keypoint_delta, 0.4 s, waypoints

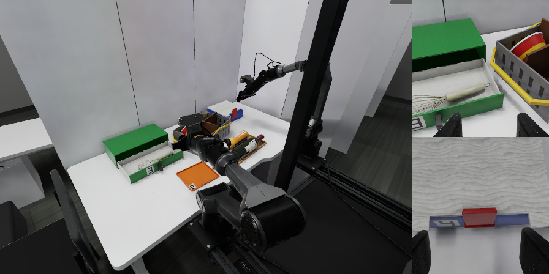R 216 480 1170, -44 75 49, 76 2 65, 57. L -69 417 630, -37 41 83, 91 0 41, 34. Camera 662, 0 54 84, 100 0 0

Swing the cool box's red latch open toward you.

R473518529559517525473515449 L500500500504500502496500498
